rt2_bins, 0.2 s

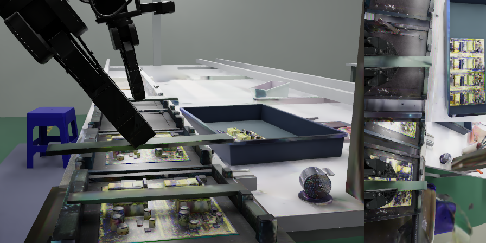R 260 -331 162, 60 4 -80, 6 -100 0, 24. L 291 166 132, 22 1 -98, 7 -100 0, 24. Camera 237 -718 254, 17 96 -21, 98 -18 0

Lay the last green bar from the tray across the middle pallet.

0 128 128 128 128 128 128 255 129 128 123 128 129 128 255
